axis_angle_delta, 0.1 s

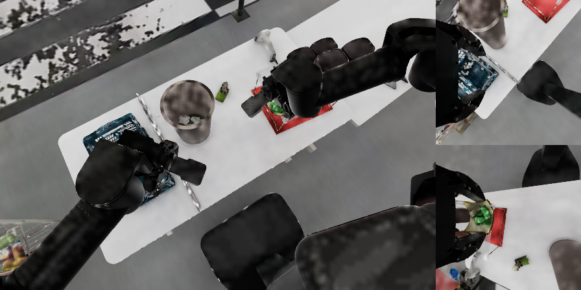R 417 -290 200, 1 -27 -96, 100 1 0, 82. L 399 164 276, 0 1 -100, -61 79 1, 96. Camera 208 104 956, 25 -16 -95, -54 -84 0

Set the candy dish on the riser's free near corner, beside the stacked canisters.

right position: -0.2 -2.8 0.5; rotation: 0.00 0.00 -1.00 4.3; gripper: 7.1
left position: 0.0 0.0 0.0; rotation: -0.16 -0.59 -0.79 0.1; gripper: 9.7
